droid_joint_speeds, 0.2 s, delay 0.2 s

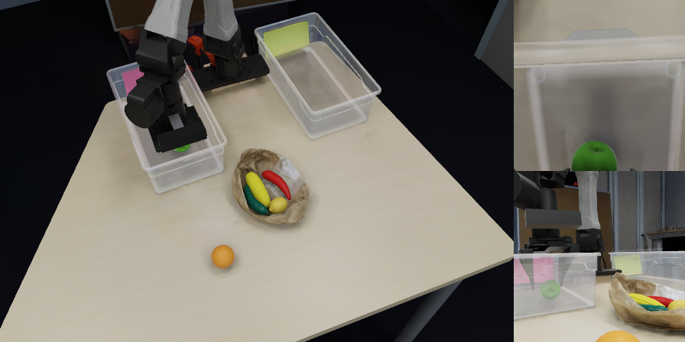R joints -46 92 49 -43 -7 -46, 157 -176 39, 14 4 -99, 2 -100 -3, 58. Camera 887 -258 880, -55 21 -81, 35 94 0

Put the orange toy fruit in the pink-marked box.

[0.18, -0.02, 0.77, -0.71, 0.01, 0.23, 0.22]
